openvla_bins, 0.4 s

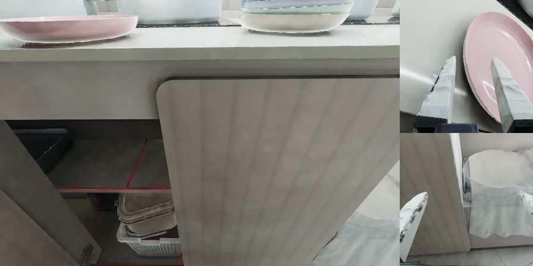R 387 208 200, 4 -50 86, 99 12 2, 99. L -289 -169 234, 6 -21 98, 83 -54 -17, 36. Camera 461, -1 -82 -57

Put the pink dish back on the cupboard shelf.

128 128 128 128 128 128 255 127 126 146 130 128 128 67
